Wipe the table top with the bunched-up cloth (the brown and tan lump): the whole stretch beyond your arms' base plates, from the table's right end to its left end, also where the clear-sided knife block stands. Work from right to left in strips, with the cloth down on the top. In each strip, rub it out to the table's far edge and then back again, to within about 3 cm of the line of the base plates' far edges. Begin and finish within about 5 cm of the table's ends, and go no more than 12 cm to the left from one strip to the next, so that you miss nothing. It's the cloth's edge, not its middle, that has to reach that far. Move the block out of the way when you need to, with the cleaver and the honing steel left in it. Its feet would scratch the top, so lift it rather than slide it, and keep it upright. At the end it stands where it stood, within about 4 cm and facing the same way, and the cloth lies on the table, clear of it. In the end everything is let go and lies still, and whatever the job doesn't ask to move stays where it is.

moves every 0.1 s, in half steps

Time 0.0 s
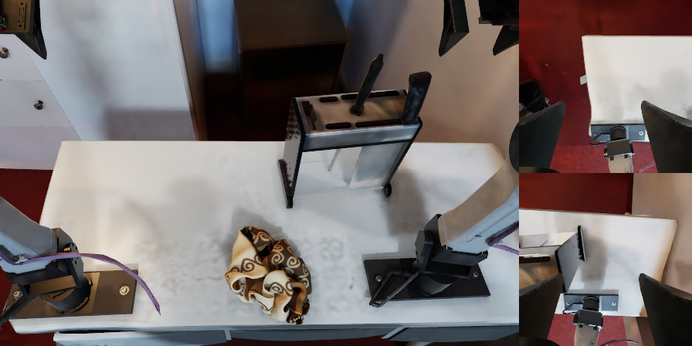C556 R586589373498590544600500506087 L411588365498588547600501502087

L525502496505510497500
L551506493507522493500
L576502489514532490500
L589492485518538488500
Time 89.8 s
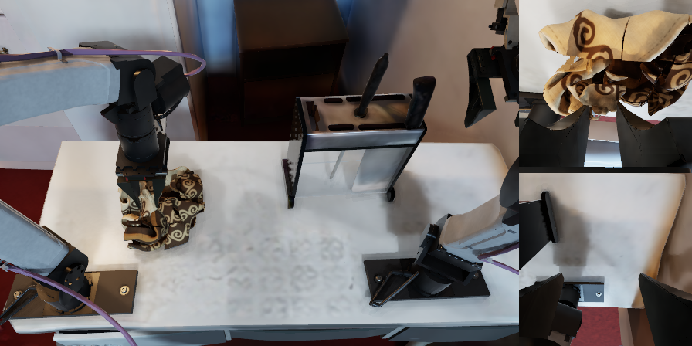C556 R602613356497594533600501505087 L454644334494600493599507508028

L496488609510510497490
L498486609510510497490
L498484611512510498490
L496484611512508498490
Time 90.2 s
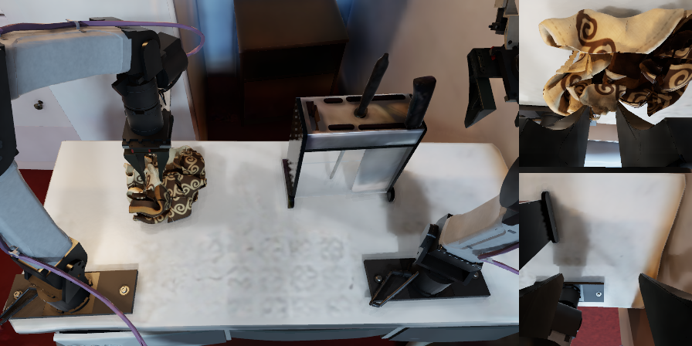C556 R602613356497594533600501505087 L454643349495600493600506507027

L495484606512508498490
L495484606510506499490
L493484604508506499490
L494484596508506499490
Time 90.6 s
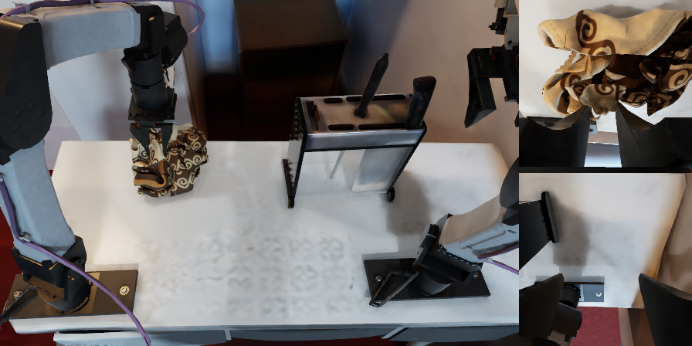C556 R602613356497594533600501505087 L453643363495600494600506506027

L496484572508506497490
L495484562508506497490
L496484558508504499490
L496484558508504499490
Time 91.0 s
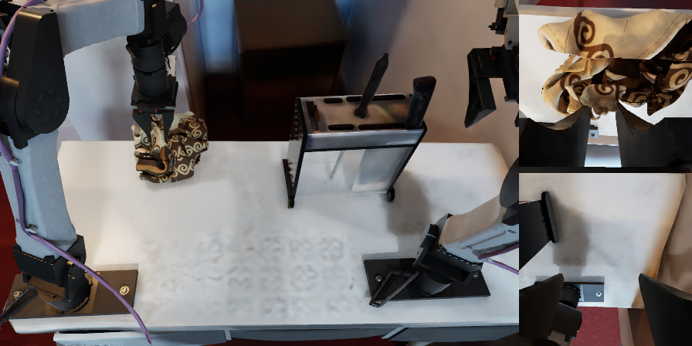C556 R602613356497594533600501505087 L453643371494600494600506505027

L497486552508504499490
L497486546508504497490
L496486544508502497490
L496486542508502497490
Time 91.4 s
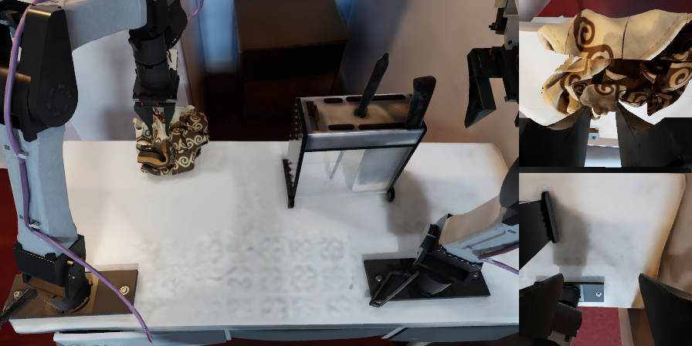C556 R602613356497594533600501505087 L453644376495600495600506505027

L496486540506502499490
L497488538506502499490
L497488536506502499490
L496488530508502497490
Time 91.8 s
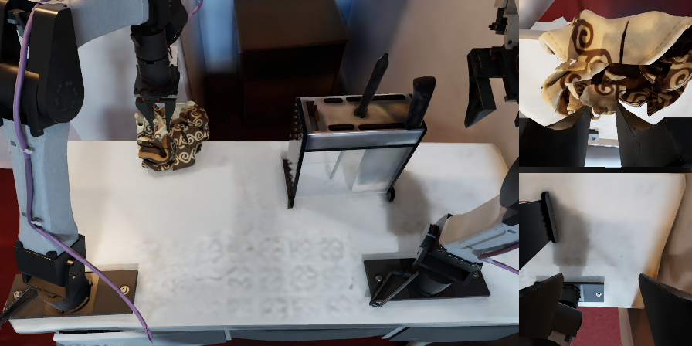C556 R602613356497594533600501505087 L453644378495600494600506505027

L496488526507502497490
L497488522506502499490
L497488522506502499490
L500500500500500500490
